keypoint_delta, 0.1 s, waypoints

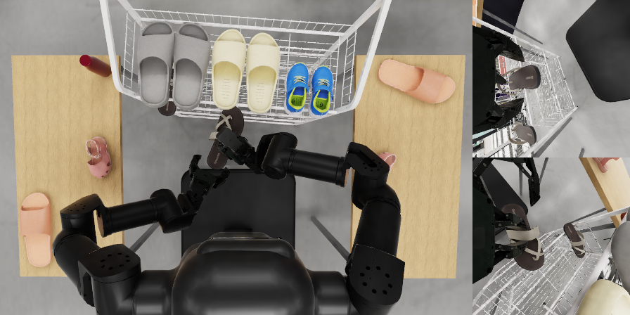R -54 1234 -8, -42 87 27, 65 9 75, 24. L -93 1268 -85, 24 83 51, -90 -1 43, 94. Camera 1109, -1 100 -6, 100 1 0

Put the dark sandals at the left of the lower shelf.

R501499500515502517483498481 L502500496505500499497499502
